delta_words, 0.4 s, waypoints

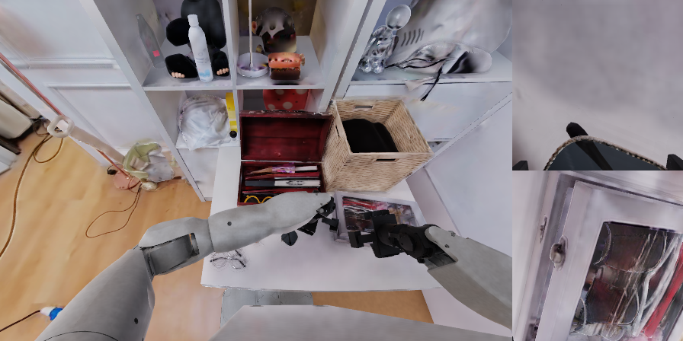R 362 627 166, 2 94 34, -14 -33 93, 80. L 181 742 232, -3 100 5, -38 3 -92, 63. Base. Head 0 58. Camera 804, 0 85 53, 100 0 0

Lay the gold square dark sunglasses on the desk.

R right 0 tipaway 0 close 1 L left 2 down 22 near 4 tipnear 1 tipleft 1 close 5 B500500500
